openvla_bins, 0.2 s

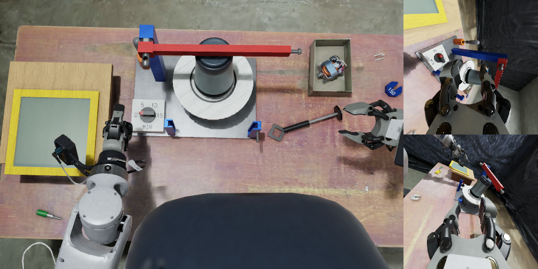R 301 -28 796, -99 -12 9, 9 -95 -28, 44. L -185 -42 852, -1 -79 61, 11 -61 -78, 41. Camera 1067, 0 -17 -98

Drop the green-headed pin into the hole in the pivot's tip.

128 128 128 128 128 128 96 117 136 131 120 127 129 85
